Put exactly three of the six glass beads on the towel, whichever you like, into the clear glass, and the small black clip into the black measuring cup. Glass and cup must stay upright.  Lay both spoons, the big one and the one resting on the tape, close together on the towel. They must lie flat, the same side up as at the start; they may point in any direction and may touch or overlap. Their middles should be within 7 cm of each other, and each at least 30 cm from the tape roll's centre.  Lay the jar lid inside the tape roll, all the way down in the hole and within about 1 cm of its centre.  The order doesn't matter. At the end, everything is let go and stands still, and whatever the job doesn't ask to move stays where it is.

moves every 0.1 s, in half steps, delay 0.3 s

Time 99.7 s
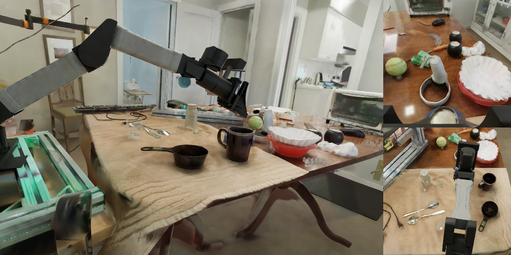C514 R547533432586541529532500405042

R508548497497500507500
R508538497
R504534500
R504536502
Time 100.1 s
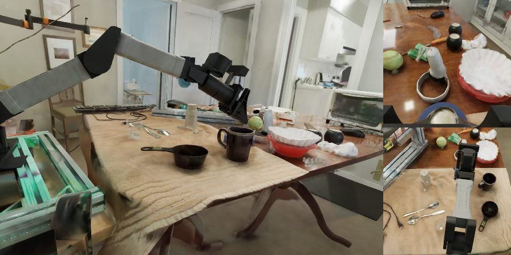C514 R548538432585545528532500405042

R503538505498498504500
R503540505
R503538505
R502532503
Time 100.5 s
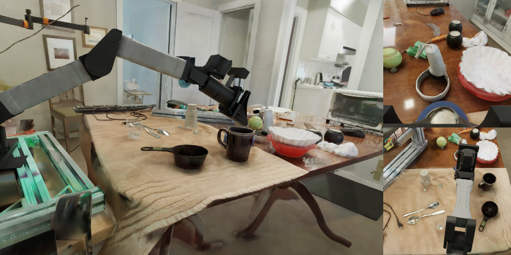C514 R548539432584546528532500405042

R502526503
R503522505
R503522505
R502520503
